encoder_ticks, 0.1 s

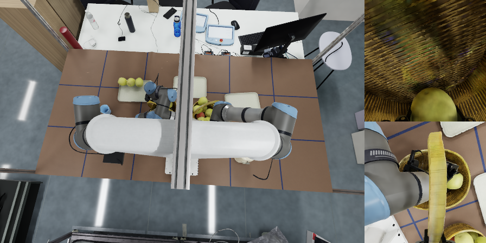R joints 20 -10 79 -131 102 3, 326 132 263, -6 -25 -97, 93 -36 4, 21. L joints -17 -110 -94 -139 -67 -212, 440 143 41, 63 -30 -72, 62 75 22, 70. Camera -171 -12 1587, 29 2 -96, 5 -100 0
2280,1936,2943,562,3214,2082,21,1853,802,983,468,1282,-368,70

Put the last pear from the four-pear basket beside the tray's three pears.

2280,1936,2943,562,3214,2082,0,1879,858,886,512,1307,-377,30
